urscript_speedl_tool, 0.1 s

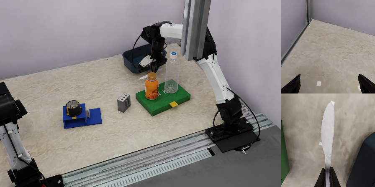R 64 855 1201, -9 99 5, -64 -10 77, 9. L -563 827 882, -32 40 86, 87 -24 44, 94. Camera 909, 0 64 77, 100 1 0

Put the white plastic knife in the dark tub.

speedl(in_tool([-0.058, 0.145, -0.041, -0.67, -0.04, 0.10]), a=5) # right
rq_move(255) # right
speedl(in_tool([0.000, 0.000, 0.000, 0.00, 0.00, 0.00]), a=5) # left
rq_move(0) # left
